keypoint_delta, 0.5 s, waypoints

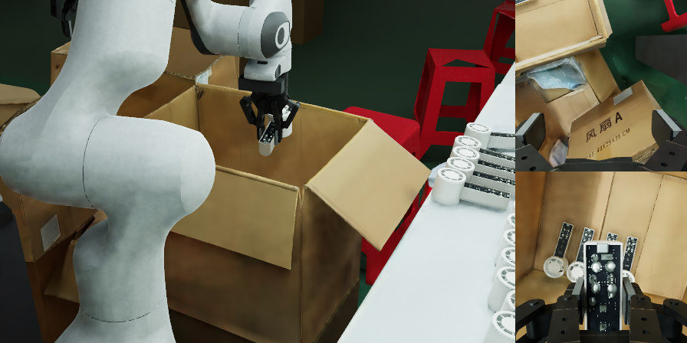R 27 593 1262, 0 100 0, -96 0 29, 26. L -357 370 1307, -2 100 0, -73 -1 -69, 85. Camera 688, 0 48 88, 100 0 0

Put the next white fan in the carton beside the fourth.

R416666568475500508526499496 L500500500497500497503500503
